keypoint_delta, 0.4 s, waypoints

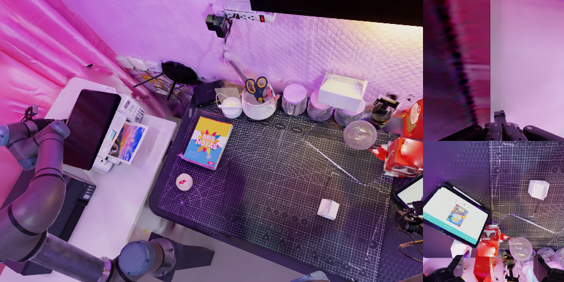R 319 791 77, 17 88 44, -93 0 37, 88. L -970 984 581, 10 81 57, -95 -9 30, 0. Camera 1210, -23 90 37, 97 25 0

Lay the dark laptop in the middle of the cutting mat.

L509500499497500501506500498
